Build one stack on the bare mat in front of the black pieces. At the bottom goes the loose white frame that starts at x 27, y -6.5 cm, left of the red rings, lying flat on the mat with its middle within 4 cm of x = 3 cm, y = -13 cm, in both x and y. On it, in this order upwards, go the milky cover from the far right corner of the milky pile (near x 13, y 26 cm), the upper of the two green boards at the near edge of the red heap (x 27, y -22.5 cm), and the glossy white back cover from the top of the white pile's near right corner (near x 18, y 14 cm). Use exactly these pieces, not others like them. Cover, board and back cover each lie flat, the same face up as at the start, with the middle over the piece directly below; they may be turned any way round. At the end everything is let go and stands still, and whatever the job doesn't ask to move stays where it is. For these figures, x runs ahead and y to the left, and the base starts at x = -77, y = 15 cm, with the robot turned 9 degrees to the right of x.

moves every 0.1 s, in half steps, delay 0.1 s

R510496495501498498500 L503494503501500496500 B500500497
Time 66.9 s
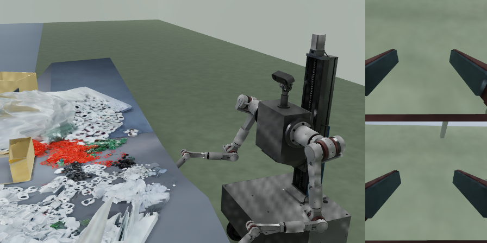C521 R447826783428566478468497595078e586786834 L530841601430568477468498595078e671789642 E500524

R524496485501496496500 L504486514504498495500
R543488474504494493500 L509472522507496492500
R558482465505492491500 L517464529511494487500
R574474451504490489500 L520454534512494483500
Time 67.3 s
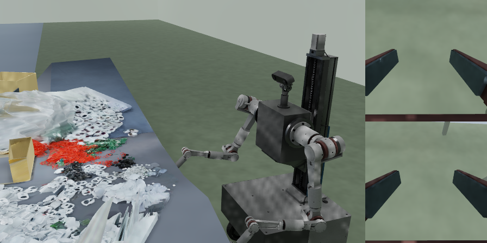C521 R455823779432570477464496593078e587786833 L535838603438575478464498593078e668789643 E500524

R588470448507488486500 L524446540513492479500
R597464440508486484500 L527438543514490477500
R602462436508486482500 L529434546515490474500
R606458433508486484500 L529432546515490474500
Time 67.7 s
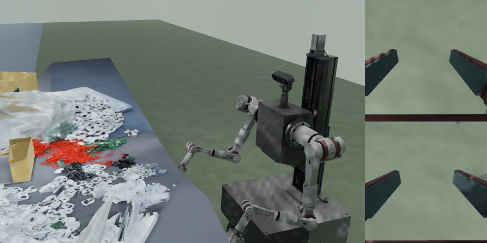C521 R476817768446581476455496589078e589787828 L544827611458589482456498590078e656788645 E500524

R608456431508484484500 L528430548515490474500
R607460433508484482500 L531434546516490472500
R605458434508484482500 L527432545517490474500e413472496
R596462436508486484500 L524436542514492477500e425472491
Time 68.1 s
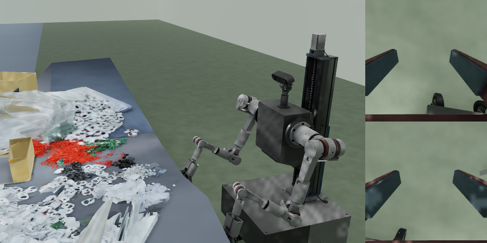C521 R500808755461589477444497583078e588786818 L553813620481598491448498585078e637783648 E500524

R588464441505488487500 L524442536512494479500
R579470449504488489500 L518452534512494483500
R565474457504490489500 L513460530510494484500
R544482469503494492500 L509472522506496489500e470484488
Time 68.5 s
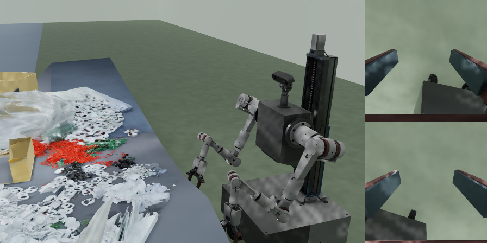C521 R517802745472594479437499578078e586784809 L559803626498600497443501582078e625778647 E500524

R529488478501496496500 L501480515506498496500e486492480
R517494489 L499490508
R504498495 L494496504
R503502497 L494500504
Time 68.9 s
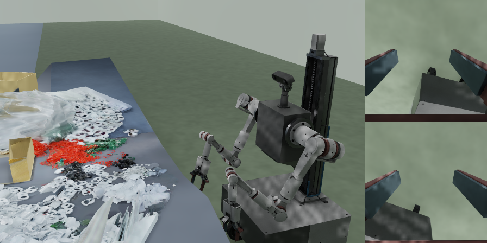C521 R519800742474594479436499577078e585783805 L560800628501600500442501582078e622776646 E500524

R505502498 L496500505
R505500498 L496498505
R503500497 L496498507
L497500503
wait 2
R500486500e500486500 L499486502e502488501
R500472500e500472500 L499472502e502474501
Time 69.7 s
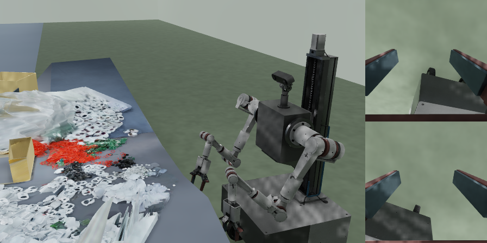C521 R520799742474594479436500577078e585782805 L560800628501600500442500582078e622775646 E500524

R500466500e500466500 L500464500e502466501
R500466500e500466500 L500464500e502466501
R500466500e500466500 L500466500e502466501
R500464500e500464500 L500466500e502466501
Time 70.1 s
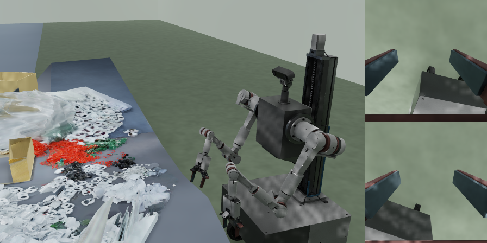C521 R520791742474594479436500577078e585775805 L560792628501600500442500582078e622768646 E500524

R500464500e500464500 L500464500e500466500
R500466500e500466500 L500464500e500466500
R500466500e500466500 L500466500e500466500
R500464500e500464500 L498466499e502466501
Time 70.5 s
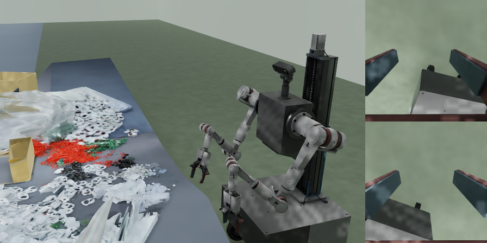C521 R520785742474594479436500577078e585768805 L560786628501600500442500582078e621762646 E500524

R500464500e500464500 L498464499e500464500
R500466500e500466500 L500464500e500466500
R500466500e500466500 L500466500e502466501
R500466500e500464500 L500464500e502466501
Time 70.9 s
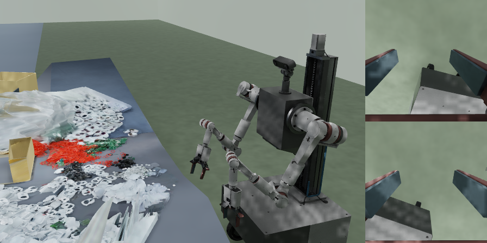C521 R520778742474594479436500577078e585761805 L559779628501600500442500582078e621755646 E500524

R500464500e500464500 L500464500e502466501
R500464500e500464500 L500466500e502466501
R500464500e500466500 L500464500e502466501
R500466500e500466500 L500464500e500466500
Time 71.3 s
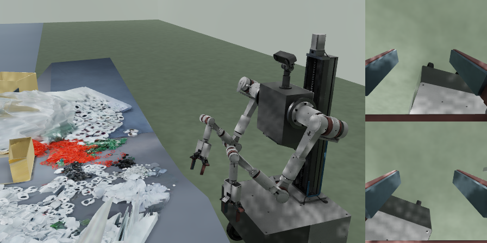C521 R520771742474594479436500577078e585754805 L559771628501600500442500582078e621748646 E500524

R500466500e500466500 L500466500e500466500
R500464500e500464500 L500466500e502466501
R500464500e500464500 L500464500e500464500
R500466500e500466500 L499464502e500466500
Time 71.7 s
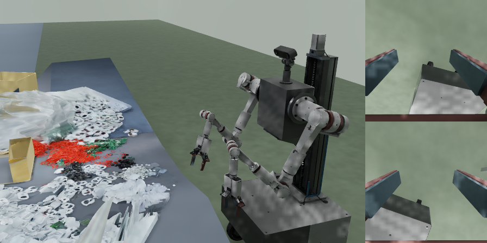C521 R520764742474594479436500577078e585747805 L559764628501600500442500582078e621741646 E500524

R500466500e500466500 L497464501e500466500
R500466500e500464500 L498464499e500466500
R500464500e500464500 L500466500e502466501
R502464501e500464500 L500466500e502466501
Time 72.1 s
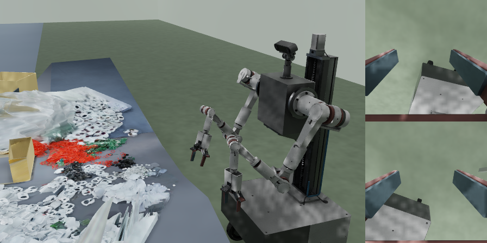C521 R520756742474594479436500577078e585740805 L559757628500600500442500582078e621733646 E500524

R500464500e500466500 L500464500e502466501
R500466500e500466500 L500464500e501466498
R500466500e500466500 L500464500e503466499
R499464502e500464500 L500466500e502466501
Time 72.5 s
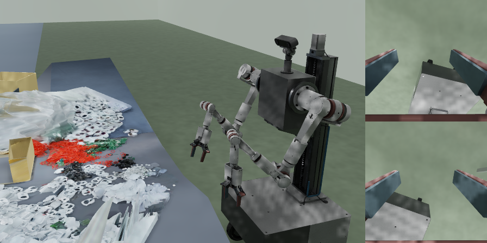C521 R520750742474594479436500577078e585733805 L559750629500600500442500582078e621727646 E500524

R500464500e500464500 L500466500e502466501
R500466500e500466500 L500464500e500466500
R500466500e500466500 L500464500e500466500
R500464500e500464500 L501464498e502466501
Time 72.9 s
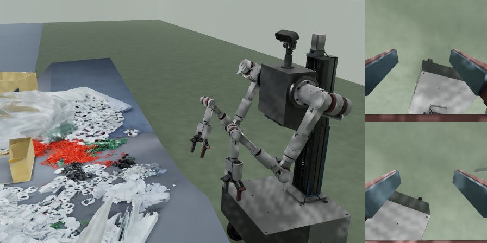C521 R520743742474594479436500577078e585726805 L559744629500600500442500582078e621720646 E500524

R500464500e500464500 L501464498e502466501
R500464500e500464500 L498466499e500466500
R500466500e500466500 L498466499e500466500
R500466500e500466500 L500464500e502466501
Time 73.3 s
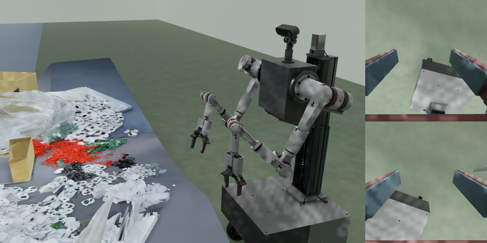C521 R520736742474594479436500577078e585719805 L559737629500600500442500582078e621713646 E500524

R500464500e500464500 L500464500e502466501
R500464500e500464500 L500464500e502466501
R500466500e500466500 L500464500e502466501
R499466502e500466500 L500466500e502466501
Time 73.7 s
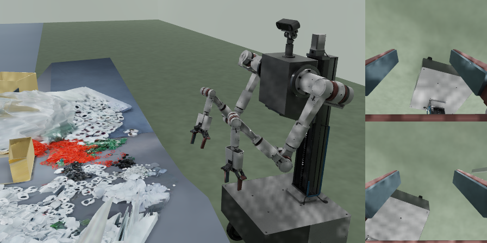C521 R520729742474594479436500577078e585712805 L559729629500600500442500582078e621706646 E500524

R500464500e500464500 L500466500e502466501
R500464500e498464499 L500464500e503466499
R500466500e500466500 L500464500e500466500
R498466499e500466500 L500466500e502466501
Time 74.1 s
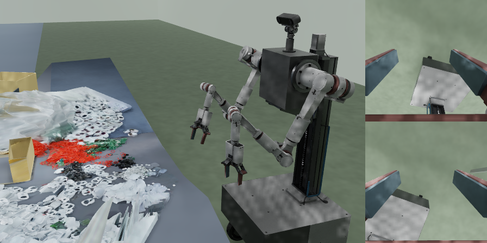C521 R520722742474594479436500577078e585705805 L559722629500600500442500582078e621699646 E500524

R500464500e500464500 L499466502e502466501
R500464500e500464500 L500464500e502466501
R500464500e500466500 L500464500e500466500
R500464500e500466500 L500464500e500466500
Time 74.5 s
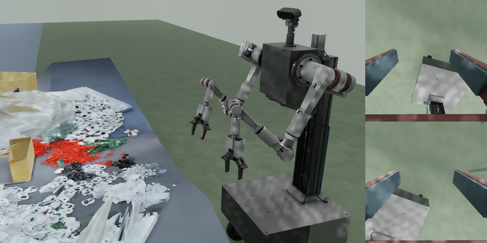C521 R520714742474594479436500577078e585697805 L559715629500600500442500582078e621691646 E500524

R500464500e500466500 L500466500e502466501
R500466500e500464500 L500466500e502466501
R500466500e500466500 L500466500e502466501
R500464500e500464500 L500464500e500466500
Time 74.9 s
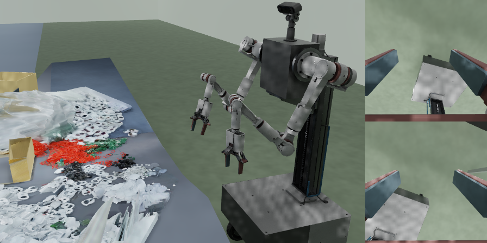C521 R520708742474594479436500577078e585692805 L559708629500600500442500582078e621685646 E500524

R500474500e500474500 L500474500e500476500
R500490500e500490500 L500488500e502490501
Re502496501 Le502498501
Re502496501 Le504498499
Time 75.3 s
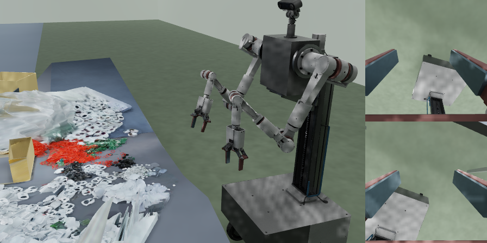C521 R520705742474594479436500577078e585689805 L559706629501600500442500582078e621682646 E500524

Re500496500 Le504498499
Re500496500 Le504498501
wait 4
B505498502
B509496503
B513494504
B516492504
B518491505
B518491505
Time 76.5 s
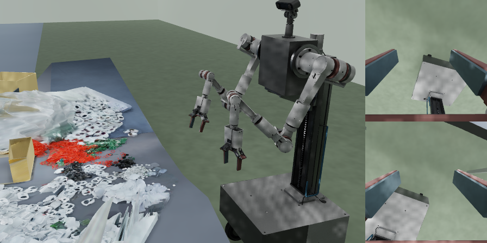C521 R516705741474594479436500576078e581689805 L556706628501600500442500581078e618682646 E500524

B518491505
B518491505
B518491505
B518491505
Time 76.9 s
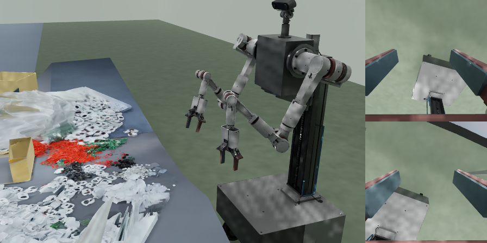C521 R511705741474594478435500576078e576689804 L553706628501600500441500581078e614682646 E500524

B518491505
B518491505
B518492505
B517492505
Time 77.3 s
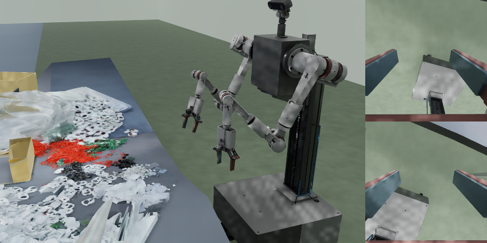C521 R506705740474594478434500575078e570689804 L548706627501600500440500580078e610682646 E500524

B517492505
B517491505
B518491505
B518491505
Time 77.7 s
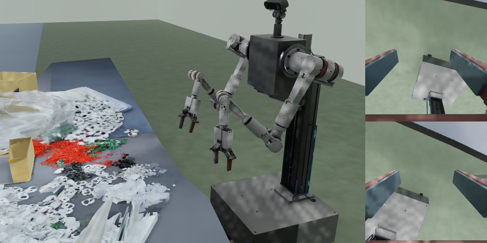C521 R502705739475594478433500575078e565689804 L545706627501600500440500580078e606682646 E500524

B518491505
B518491505
B518491506
B518491506
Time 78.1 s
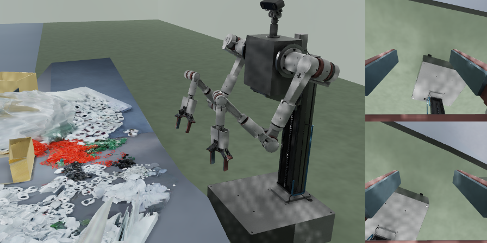C521 R497705738475594478433500574078e559689804 L541706627501600500439500579078e602682646 E500524

B518491505
B518491505
B517491505
B517491505
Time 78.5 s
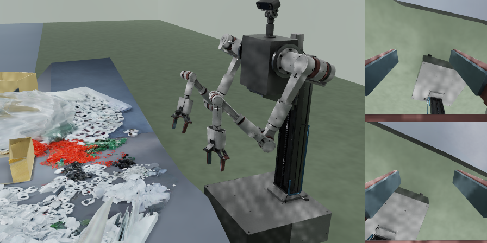C521 R492705737475594477432500573078e554689803 L537706626501600500438500578078e598682647 E500524

B517491505
B518491505
B518491505
B518491505
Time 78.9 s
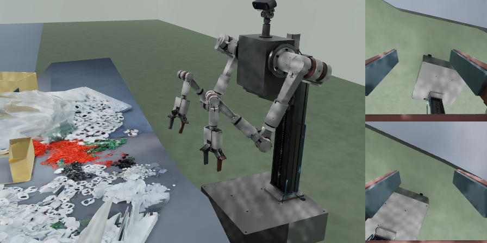C521 R486705736475594477431500573078e548689803 L533706626501600500437500578078e594682647 E500524

B518491505
B518491505
B518491505
B518491505
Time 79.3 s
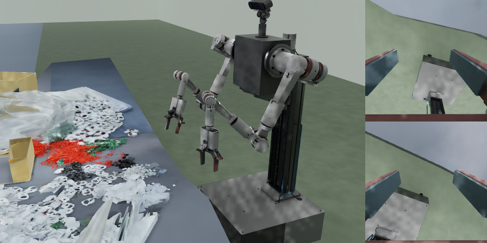C521 R482705735476594477430500572078e542689803 L529706625501600500436500577078e590682647 E500524

B517492505
B517492506
B517492506
B518491505
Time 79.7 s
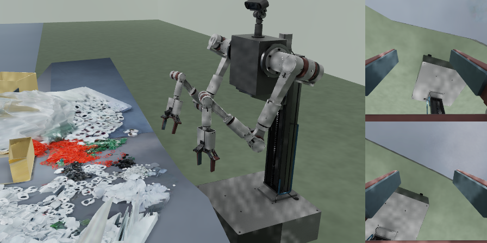C521 R478705734476594477430500571078e537689802 L526706624501600500436500577078e586682647 E500524

B518491505
B518491505
B518491505
B518491505
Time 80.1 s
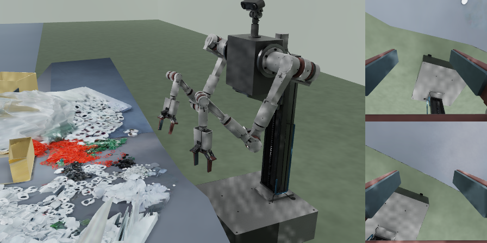C521 R473705733476594476429500571078e532689801 L523706624500600500435500576078e582682646 E500524

B518491505
B518491505
B517491505
B517491505
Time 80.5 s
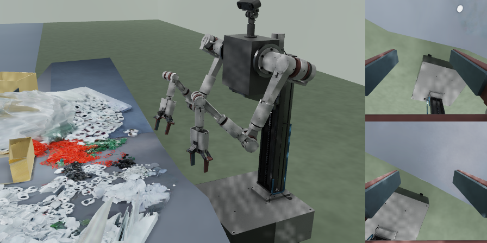C521 R468705732476594476428500570078e526689801 L519706623500600500434500575078e578682646 E500524

B517491506
B518491506
B518491505
B518491505
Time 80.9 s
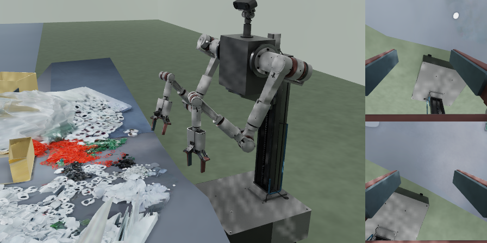C521 R463705730476594476428500569078e521689800 L515706622500600500433500575078e575682646 E500524

B518491505
B517491505
B517491505
B517491505
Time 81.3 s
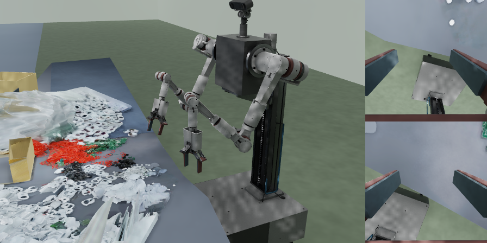C521 R458705729477594476427500568078e515689799 L511706621500600500433500574078e570682646 E500524

B518491505
B518491505
B518491506
B518491506
